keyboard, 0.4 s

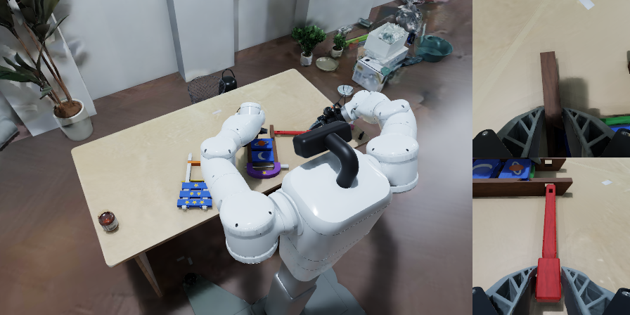R 341 1075 999, -77 64 0, 1 0 100, 22. L 56 1073 970, 2 89 45, 100 1 -6, 16. Camera 1099, 0 78 62, 100 0 0

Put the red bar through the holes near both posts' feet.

R> a4 r4 w6 q2 l1 x22 L> s1 x16
